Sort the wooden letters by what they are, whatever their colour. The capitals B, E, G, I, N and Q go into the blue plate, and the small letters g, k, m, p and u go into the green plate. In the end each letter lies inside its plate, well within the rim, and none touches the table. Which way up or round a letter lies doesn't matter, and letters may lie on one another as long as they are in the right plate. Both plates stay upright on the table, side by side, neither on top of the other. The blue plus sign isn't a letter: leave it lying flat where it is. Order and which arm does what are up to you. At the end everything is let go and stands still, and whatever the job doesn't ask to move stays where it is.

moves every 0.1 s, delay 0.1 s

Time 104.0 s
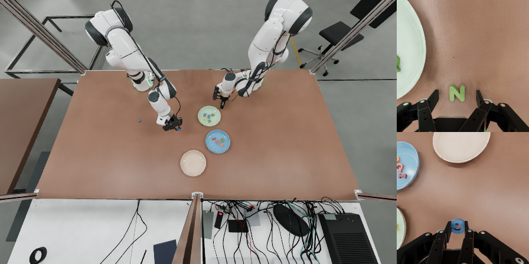C572 R460744336524595481410515459029e390612423 L551766403500600501524499597075e607605432

R554518476
R554519476498502500490
R554519477498501500490
R554520478
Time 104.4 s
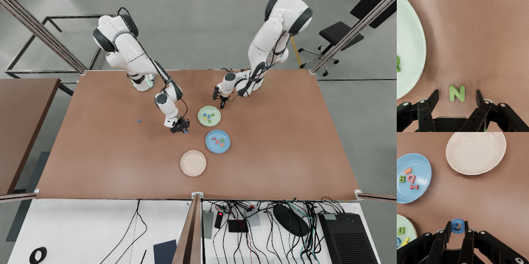C572 R474744331528594479410517459029e396618419 L551766403500600501524499597075e607605432

R554520478498502501490
R554520477
R554521478498502501490
R555522478
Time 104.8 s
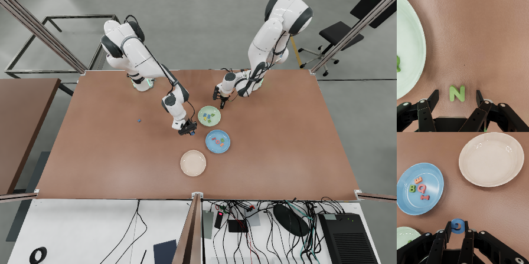C572 R488743327530593477411518458029e402624416 L551766403500600501524499597075e607605432

R554523478498501501490
R554524478
R554526478498502501490
R555528479498502501490
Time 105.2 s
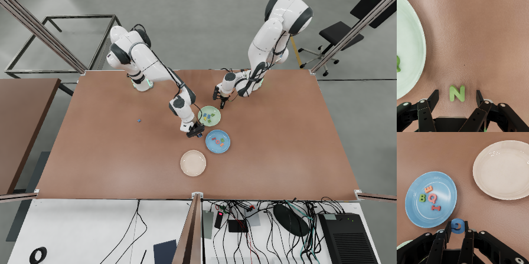C572 R502743322532592476412520458029e409632413 L551766403500600501524499597075e607605432

R554529479498502502490
R551534480498502502490
R545536482497502502490
R539537484497502502490
